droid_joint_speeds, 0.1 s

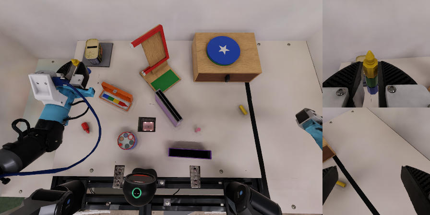R joints -31 40 -42 -9 47 12, 195 -433 226, 59 -48 -65, -62 -78 0, 92. L joints -5 83 -23 2 -46 -1, 402 253 165, 98 -9 -17, -9 -100 0, 20. Camera 142 -26 585, 28 1 -96, 0 -100 -1

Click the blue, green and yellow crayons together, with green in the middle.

[0.00, 0.00, 0.00, 0.00, 0.00, 0.00, 0.01, 0.30, 0.52, -0.08, 0.05, -0.09, -0.01, 0.92]
